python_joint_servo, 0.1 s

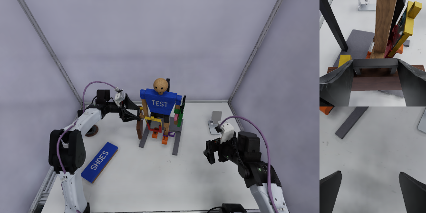R joints -3 47 49 -40 -19 -15, 249 -270 212, 77 30 -57, 36 -93 0, 89. L joints -5 121 99 -14 82 36, 468 100 225, 3 -100 -8, -100 -3 -1, 64. Camera -79 -18 836, 69 -1 -72, -2 -100 0
right.servo_j([-0.044, 0.812, 0.850, -0.703, -0.339, -0.254])
right.gripper.move(0.089)
left.servo_j([-0.092, 2.111, 1.727, -0.249, 1.426, 0.631])
left.gripper.move(0.064)

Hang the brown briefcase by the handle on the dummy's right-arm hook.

right.gripper.move(0.090)
left.servo_j([-0.133, 2.090, 1.655, -0.094, 1.377, 0.501])
left.gripper.move(0.023)
